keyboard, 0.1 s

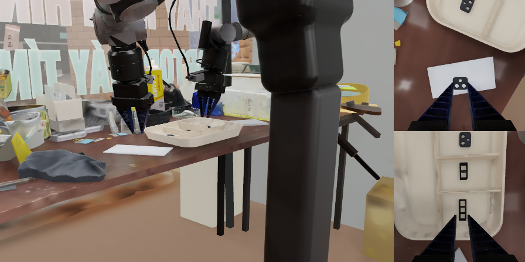R 29 229 1324, -20 95 -22, -74 0 68, 23. L -167 224 1055, 10 96 28, 94 0 -34, 28. Camera 285, 0 21 98, 100 0 0

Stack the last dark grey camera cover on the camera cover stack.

R> x1 L> x6
